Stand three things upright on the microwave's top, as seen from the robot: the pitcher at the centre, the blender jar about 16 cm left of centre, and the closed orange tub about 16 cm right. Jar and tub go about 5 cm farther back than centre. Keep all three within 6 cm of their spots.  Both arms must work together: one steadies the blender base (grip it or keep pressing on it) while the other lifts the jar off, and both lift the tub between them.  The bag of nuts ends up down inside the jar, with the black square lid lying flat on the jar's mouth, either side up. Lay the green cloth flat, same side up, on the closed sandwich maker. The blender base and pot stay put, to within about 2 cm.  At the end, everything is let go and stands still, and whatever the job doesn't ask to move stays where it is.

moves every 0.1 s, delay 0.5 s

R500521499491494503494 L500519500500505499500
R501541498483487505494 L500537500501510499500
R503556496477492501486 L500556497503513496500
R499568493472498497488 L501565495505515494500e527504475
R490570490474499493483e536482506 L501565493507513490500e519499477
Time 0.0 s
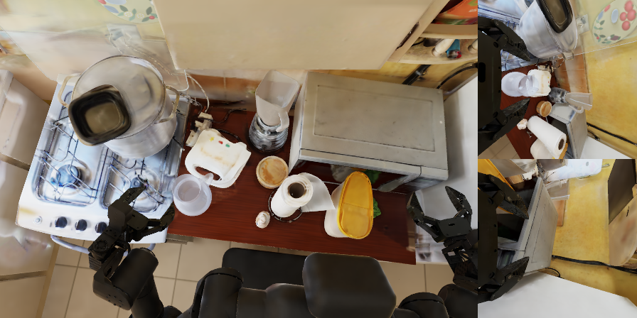C574 R638724297486524596599495516095e621750173 L443731292538557573589500453095e448744194

R489568490477498491488e531483507 L498562488508511489500
R485573487478495491484 L499547491508508490500
R483571490481492491488 L500532495506505491500e497498499
R482568493483492493485 L500514498503502496500e489491492
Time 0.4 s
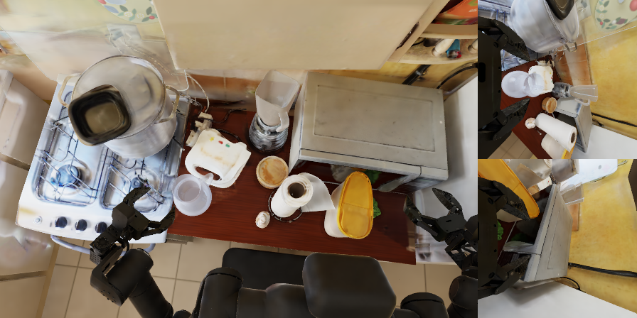C574 R638743295476547585597505525086e633746175 L443746292551552568579502439095e456748190

R481564495484492494489 L498509496
R485548497487493495490 L500502499
R488532500490494496494 Le487488489
R496513502496497497500 Le488488489
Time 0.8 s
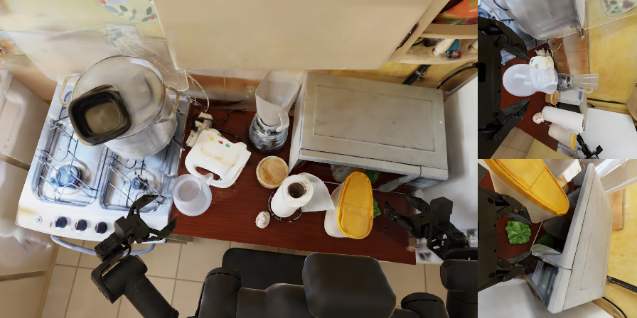C574 R634772292481574565596501527069e645740179 L443767289567536565569501428095e461749187

R499502503e506495505 L500504496
Re505495501
R503501500 L500498502
L500499501
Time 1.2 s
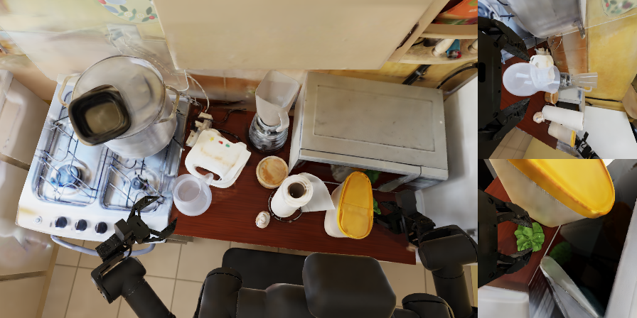C574 R628795289482587546593501536055e650738187 L443769289568534565569500428095e459747185

hold
hold
hold
hold
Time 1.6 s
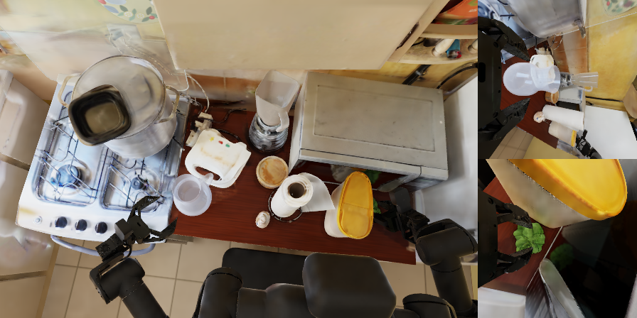C574 R627797290482588544592500538053e652738190 L443770288568535564569500427095e457745183

hold
hold
R500516501
R499533502
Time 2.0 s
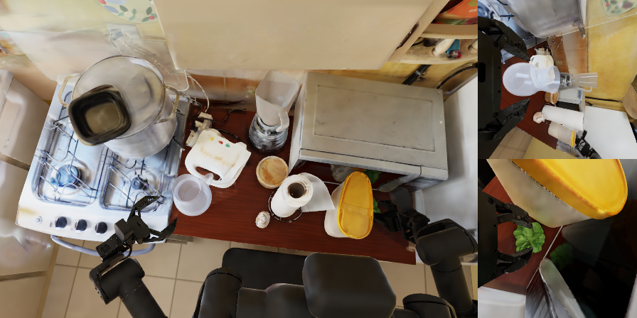C574 R627797290483588544593500538053e652738190 L443770288568535564569500427095e456744182

R498537497
R498530496
R508518491499506501500
R517512482499513501500e487505479
R528508470498523500500
R535507460498529500500
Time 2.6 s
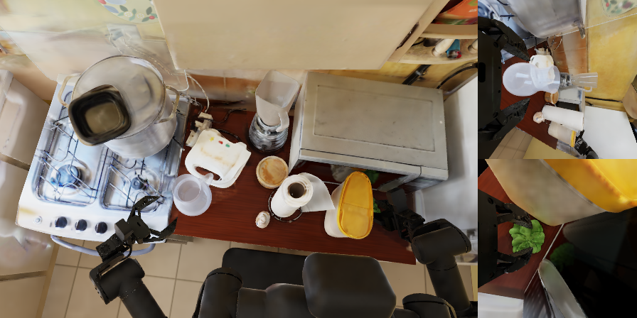C574 R627804291483588545593499538053e652738188 L443770288568535564569500427095e456744182

R530497462498527502500
R525487466498523502500
R503487493500506515504
R481493515502490530500
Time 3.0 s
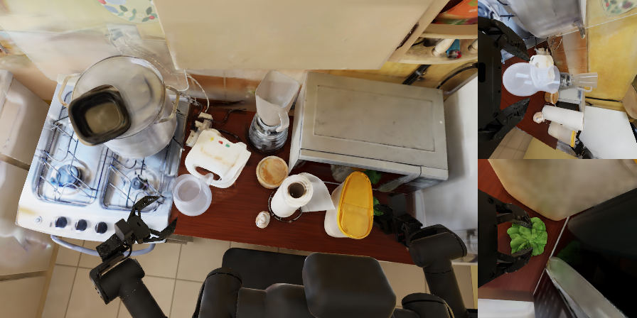C574 R632810288488588547597499526053e647739183 L443770288568535564569500427095e456744182

R481493524500479529510e572459527
R479490526499473524508e574453543
R479489515503466515512
R477488508510463509509
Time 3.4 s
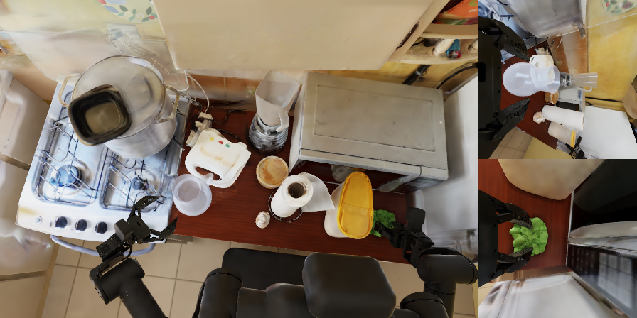C574 R642808275498589546600505495054e635744175 L443770288568535564569500427095e456744182

R478494494515462503511
R481498489519463499507
R487502484520465496509
R492505484520466493506
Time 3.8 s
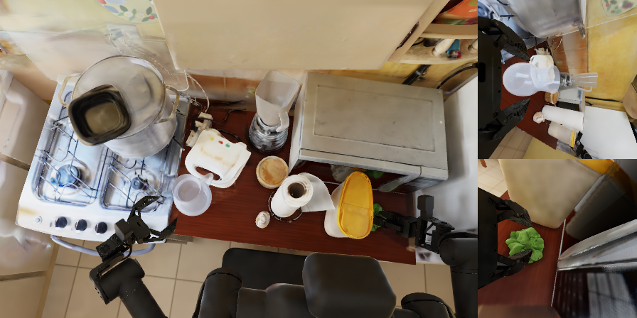C574 R629803284448576539586544526063e655732184 L443770288568535564569500427095e456744182

R500506484520467489509
R505505486520468486506
R515505488518469482509
R523506489516469478506e509485506
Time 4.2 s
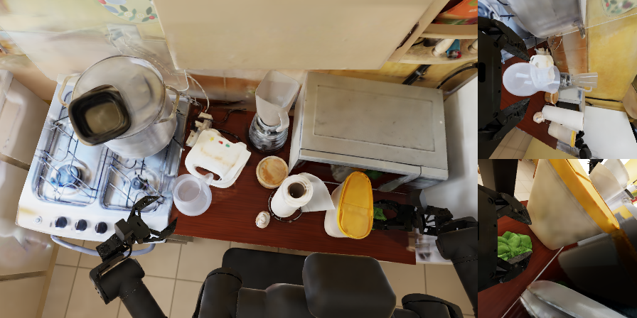C574 R620799284429566523555533576074e665722191 L443770288568535564569500427095e456744182

R536504492508476473510
R544502494501484470508
R536499496496494477508
R524499497493503486505
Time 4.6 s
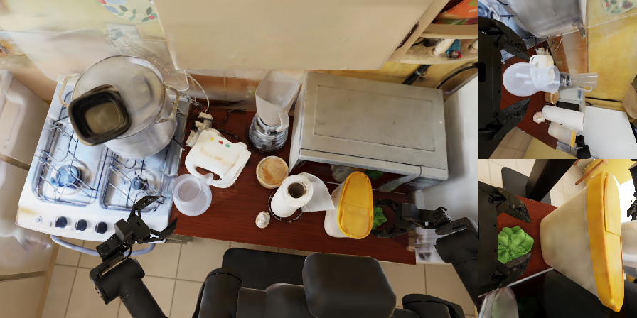C574 R621801278434574509514500599082e667718193 L443770288568535564569500427095e456744182

R511500499496504494500
R502498502
R499499501
hold
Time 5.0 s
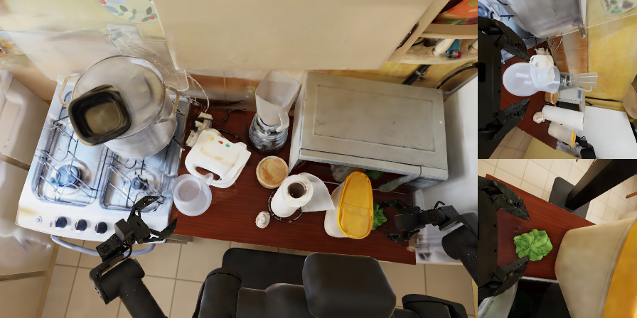C574 R636804274464593500483494598092e671711196 L443770288568535564569500427095e456744182

hold
hold
hold
hold
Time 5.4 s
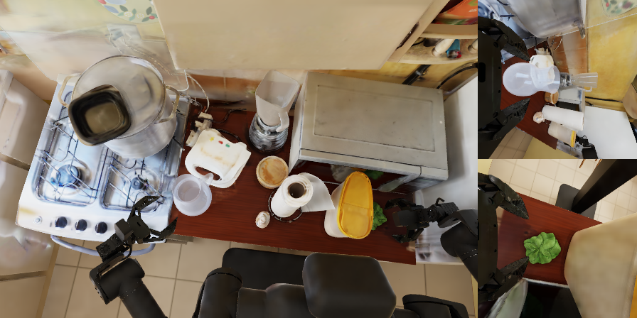C574 R641804273472596496487500599095e672709197 L443770288568535564569500427095e456744182

hold
R493501505500497500487
R487502510500495501487
R481502517500495502471
R481502520501494502476
R481507519501495502473
R486512515501496502483
R491516509501498502490
R497518504
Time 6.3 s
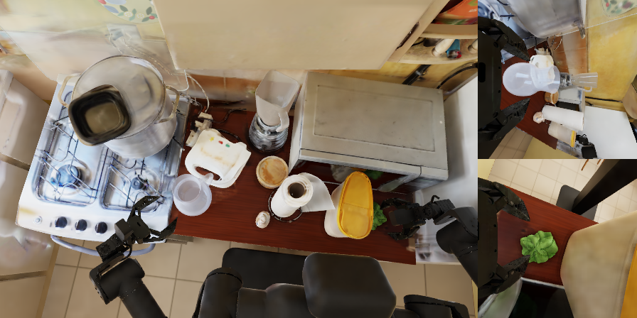C574 R637804275473596494482501598084e670713199 L443770288568535564569500427095e456744182

R504512496499509500500
R510506491499518500500
R515504484499523499500
R517504481498524499500
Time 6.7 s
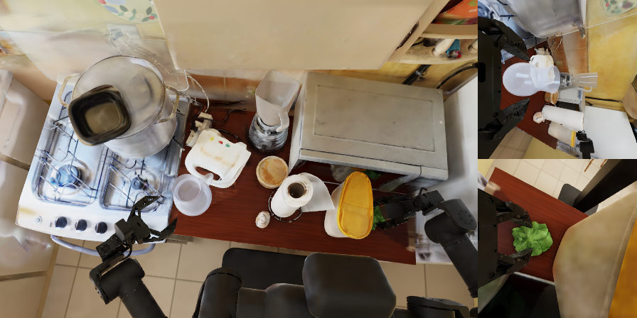C574 R631808281471595493475500597056e666721204 L443770288568535564569500427095e456744182

R515504480498523500500
R515504481498523500500
R512504482498519500500
R508504485498514500500
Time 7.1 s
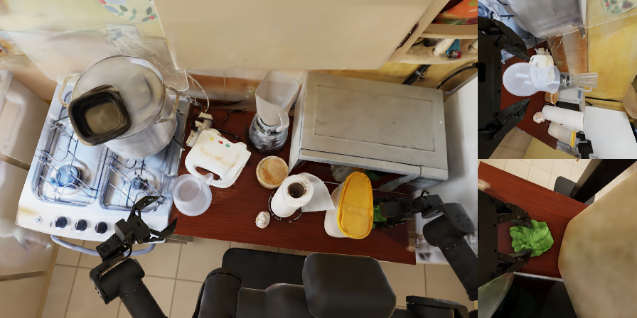C574 R633811282469595499492498600054e666722201 L443770288568535564569500427095e456744182

R503489490499506501500
R499475494499500501500
R498480498500489501520
R495493499500480502520
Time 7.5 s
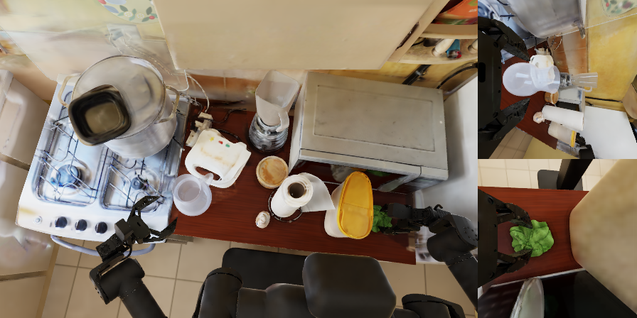C574 R640811277471595509526499597054e667718192 L443770288568535564569500427095e456744182

R497501498499479502532
R498500501500481501522
R500500502501487500521
R501500502501491500512
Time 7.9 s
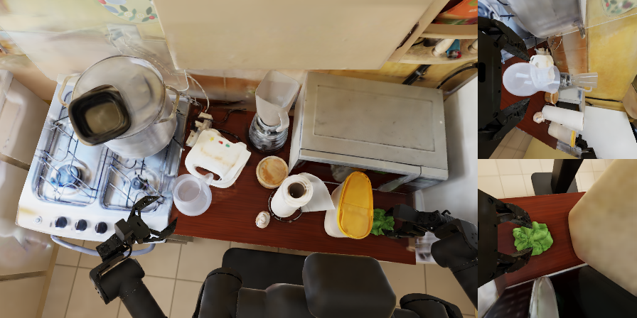C574 R641806274471595510533500594054e668716188 L443770288568535564569500427095e456744182

R501500500500496500506
R502500501
hold
hold
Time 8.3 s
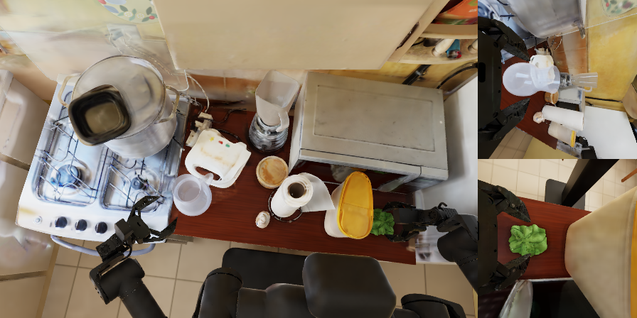C574 R638805273466594501505501600083e670712193 L443770288568535564569500427095e456744182

hold
hold
hold
hold
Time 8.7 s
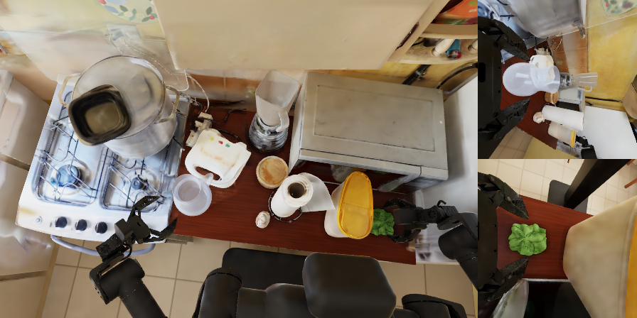C574 R637804274466594499497500600095e670713195 L443770288568535564569500427095e456744182

hold
R499514502500497500500 L510502510
R498527504500494500500 L521503520501500499500
R496529504500497501500 L527502523
R497523505 L526503522e496499502
R498520503 L524502521e492496501
R498519501 L525504518
R498511501500500501489 L521503516
R498503501500500501489 L518501515
